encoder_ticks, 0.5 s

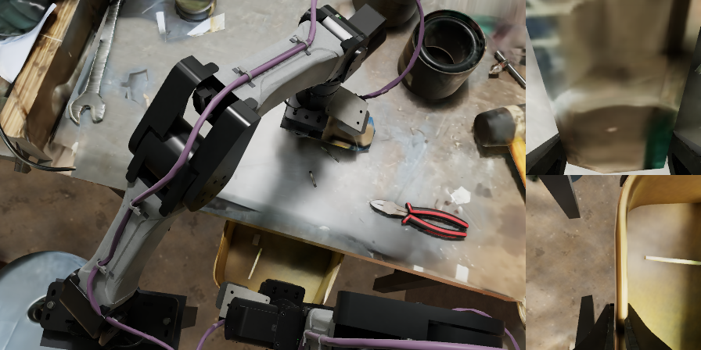R joints 86 104 17 17 11 0, 47 3 -71, 21 32 -93, 98 -13 17, 4. L joints -37 137 109 -64 -5 63, 368 -25 17, 2 10 -100, -99 16 0, 65. Camera 33 2 785, 27 4 -96, 13 -99 0
3028,3227,2238,2238,2172,2049,4,1630,3606,3286,1315,1991,2762,65

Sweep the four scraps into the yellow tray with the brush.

3028,3227,2238,2238,2172,2049,0,1634,3602,3269,1329,1982,2760,24
